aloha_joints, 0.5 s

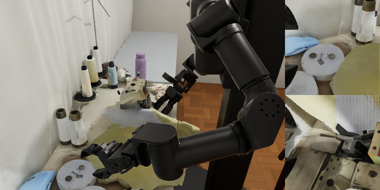R joints 50 -18 17 -123 9 22 7, 183 -93 39, 59 37 -72, 53 -85 0, 52. L joints 35 42 32 -98 -48 -40 -25, 364 434 179, 71 -31 -64, -58 26 -77, 63. Camera 107 989 799, 12 -85 -51, -99 -15 0
[0.615, 0.729, 0.556, -1.718, -0.842, -0.697, -0.430, 0.60, 0.870, -0.308, 0.297, -2.146, 0.158, 0.381, 0.113, 0.50]

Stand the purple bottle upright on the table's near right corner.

[0.615, 0.729, 0.556, -1.718, -0.842, -0.697, -0.430, 0.60, 1.175, -0.431, -0.034, -2.351, -0.029, 0.238, 0.202, 0.51]
